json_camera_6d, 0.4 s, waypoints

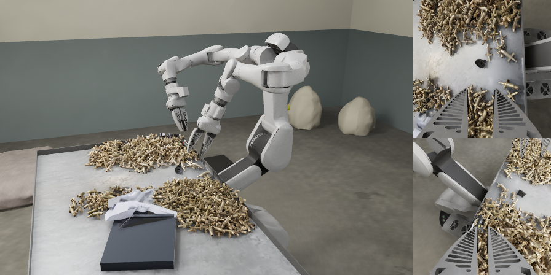R -120 -47 2110, 26 96 -12, -71 11 -70, 20. L -49 61 1793, -43 85 31, 87 29 40, 54. Camera 804, 0 -94 -34
{"right": {"position": [-0.120, -0.047, 2.110], "rotation": [0.659, -0.265, -0.703, -0.705, 0.106, -0.701], "gripper": 0.020}, "left": {"position": [-0.049, 0.061, 1.793], "rotation": [-0.254, -0.437, 0.863, 0.868, 0.290, 0.403], "gripper": 0.054}}

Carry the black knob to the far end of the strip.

{"right": {"position": [-0.131, -0.054, 2.105], "rotation": [0.711, -0.256, -0.655, -0.646, 0.130, -0.752], "gripper": 0.020}, "left": {"position": [-0.090, 0.069, 1.831], "rotation": [-0.178, -0.199, 0.964, 0.960, 0.181, 0.214], "gripper": 0.054}}
